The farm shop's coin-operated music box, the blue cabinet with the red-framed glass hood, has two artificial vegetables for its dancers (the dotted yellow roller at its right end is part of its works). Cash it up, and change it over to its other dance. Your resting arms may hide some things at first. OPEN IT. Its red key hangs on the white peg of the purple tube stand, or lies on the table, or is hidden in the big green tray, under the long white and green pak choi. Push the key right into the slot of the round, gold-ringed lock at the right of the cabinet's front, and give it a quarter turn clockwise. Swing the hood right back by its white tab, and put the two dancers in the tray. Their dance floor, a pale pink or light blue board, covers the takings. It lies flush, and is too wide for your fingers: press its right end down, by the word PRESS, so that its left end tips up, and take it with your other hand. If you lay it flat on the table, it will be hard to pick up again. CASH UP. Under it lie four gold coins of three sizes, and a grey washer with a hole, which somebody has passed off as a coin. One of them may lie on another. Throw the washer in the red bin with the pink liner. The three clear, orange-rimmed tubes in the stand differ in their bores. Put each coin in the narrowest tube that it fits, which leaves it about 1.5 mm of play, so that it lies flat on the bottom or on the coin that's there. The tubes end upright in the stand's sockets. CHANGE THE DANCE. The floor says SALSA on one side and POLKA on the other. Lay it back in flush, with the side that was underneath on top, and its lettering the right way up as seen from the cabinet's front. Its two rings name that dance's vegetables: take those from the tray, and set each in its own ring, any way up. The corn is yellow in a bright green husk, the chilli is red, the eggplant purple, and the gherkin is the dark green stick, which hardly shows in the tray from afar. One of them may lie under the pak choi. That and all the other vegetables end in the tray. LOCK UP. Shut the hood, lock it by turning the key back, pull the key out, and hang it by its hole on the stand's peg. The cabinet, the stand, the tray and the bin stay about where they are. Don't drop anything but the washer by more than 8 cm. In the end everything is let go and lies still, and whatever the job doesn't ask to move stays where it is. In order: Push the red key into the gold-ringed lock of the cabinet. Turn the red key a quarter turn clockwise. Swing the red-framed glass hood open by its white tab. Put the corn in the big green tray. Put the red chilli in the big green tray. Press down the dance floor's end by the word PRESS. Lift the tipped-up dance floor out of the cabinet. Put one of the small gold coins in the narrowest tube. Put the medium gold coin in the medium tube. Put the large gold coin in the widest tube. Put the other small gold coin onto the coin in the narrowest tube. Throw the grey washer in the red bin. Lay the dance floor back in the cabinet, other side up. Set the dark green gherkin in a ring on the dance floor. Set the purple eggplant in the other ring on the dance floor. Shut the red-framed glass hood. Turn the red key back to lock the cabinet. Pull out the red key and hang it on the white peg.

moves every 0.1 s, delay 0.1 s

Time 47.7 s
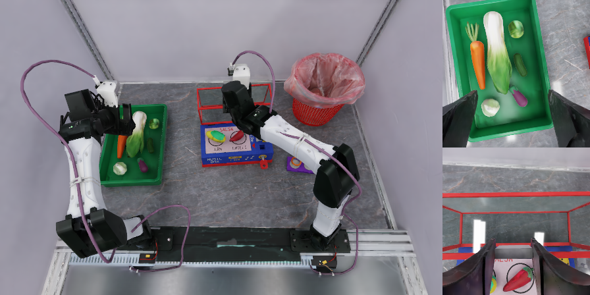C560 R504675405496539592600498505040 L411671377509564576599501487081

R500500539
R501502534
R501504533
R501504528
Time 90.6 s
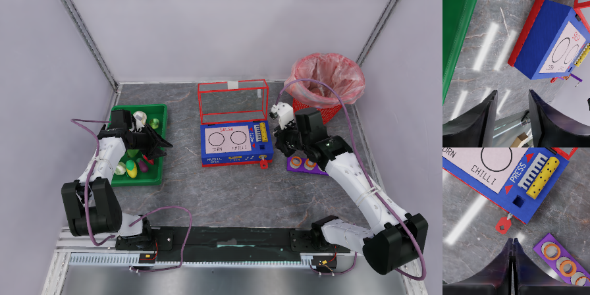C560 R534688363456568559579497562000 L446703369553573544559432543035

R481503523493510496500 L533472506522511480500
R480507523492510495500 L532471505521511480500
R477508526493510495500 L531472503521511481500
R475512528493510495500 L532471501520512480500
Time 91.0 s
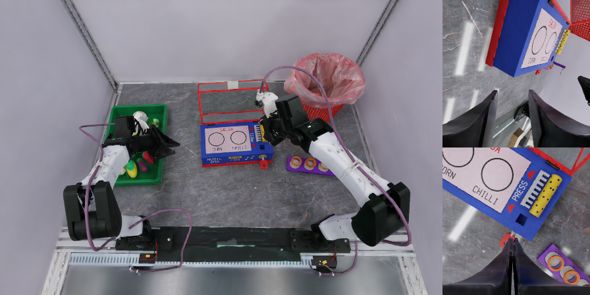C560 R528690370462573557582498558000 L453702369564561548551420533035

R476516526493510495500 L533467501522512479500
R481513522494509496500 L530465500521512480500
R483521519495508497500 L531475501520511482500
R488525514496507497500 L530483503519510484500
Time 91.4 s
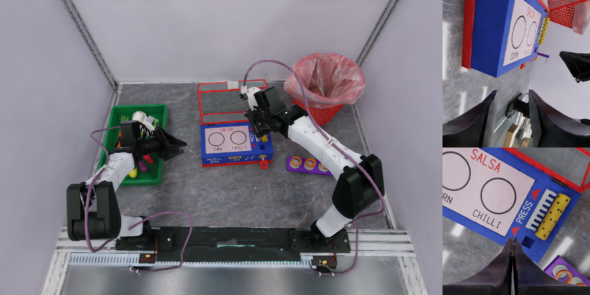C560 R520696379468579553585498553000 L460700369575545549539411522035

R489526513497507497500 L530491504518510486500
R489519512499505499500 L524493504515509489500
R491513511501504500500 L520491506514507492500
R493506509503503501500 L517489506514506494500
